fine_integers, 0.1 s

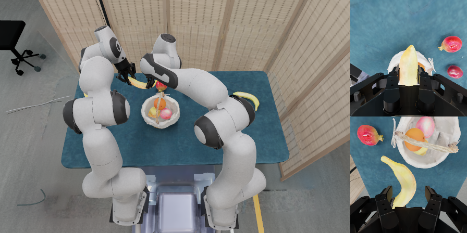R 562 175 302, -3 36 -93, -100 -7 1, 64. L 592 277 266, -21 -31 -93, 84 -55 0, 29. Camera -168 0 1268, 47 1 -88, 4 -100 1
56241,17471,30208,-20908,19602,4001,6384,59223,27732,26611,25662,13869,-5009,2933

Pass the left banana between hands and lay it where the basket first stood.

56139,18618,27190,-20983,19402,4123,6400,59230,27727,26616,25663,13863,-5002,40
